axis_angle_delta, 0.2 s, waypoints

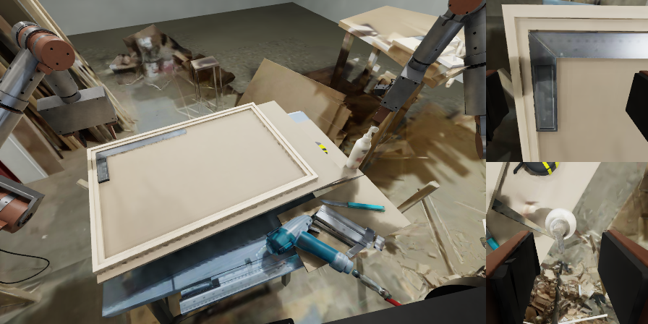R 614 -501 228, 10 8 -99, 68 -73 1, 36. L 719 310 174, 11 4 -99, 27 -96 -1, 71. Base. Head -11 49. Camera 154 -13 632, 65 -12 -75, -18 -98 0

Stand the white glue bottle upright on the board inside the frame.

right position: -0.1 0.0 -0.3; gripper: 5.0
left position: 0.0 0.0 0.0; rotation: 0.72 -0.68 -0.10 0.1; gripper: 7.2
base: 0.0 0.0 0.0
head: 0.1 -0.1
